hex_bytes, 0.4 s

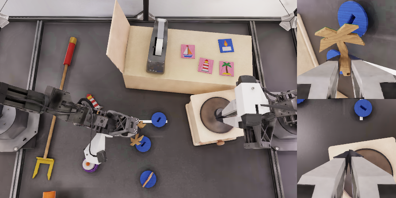R 194 544 123, -57 82 0, -1 -1 100, 0. L -31 730 122, 68 73 -8, -72 68 14, 8. Camera 795, 1 95 30, 100 -1 0

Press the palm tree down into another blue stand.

800800800800800800FFF8C375A7F79DFA302ECFFF
